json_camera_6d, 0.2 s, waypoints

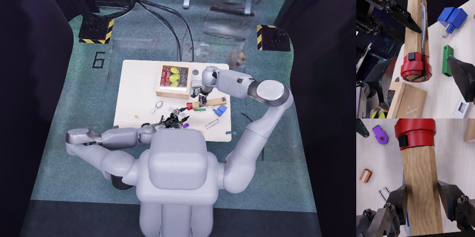R 137 -94 1320, -10 41 91, -9 -91 40, 40. L 58 -38 1297, 79 -46 41, 19 81 55, 64. Camera 1374, 0 -30 -95
{"right": {"position": [0.137, -0.094, 1.320], "rotation": [-0.991, 0.045, -0.125, -0.092, -0.912, 0.399], "gripper": 0.040}, "left": {"position": [0.058, -0.038, 1.297], "rotation": [0.585, 0.357, -0.728, 0.189, 0.813, 0.551], "gripper": 0.064}}

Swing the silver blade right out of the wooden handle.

{"right": {"position": [0.138, -0.091, 1.309], "rotation": [-0.993, 0.006, -0.118, -0.049, -0.929, 0.367], "gripper": 0.000}, "left": {"position": [0.070, -0.027, 1.293], "rotation": [0.555, 0.484, -0.676, 0.156, 0.738, 0.657], "gripper": 0.064}}
